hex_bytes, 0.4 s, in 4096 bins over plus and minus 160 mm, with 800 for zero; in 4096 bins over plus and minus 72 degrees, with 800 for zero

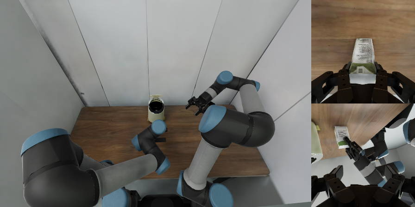R 239 691 531, -75 38 -53, 46 -28 -84, 80. L 17 847 469, -3 91 42, -100 -1 -5, 41. Camera 926, 1 76 65, 100 -1 0

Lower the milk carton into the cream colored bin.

8008008008008008000D17A480274580A7FA7FA518
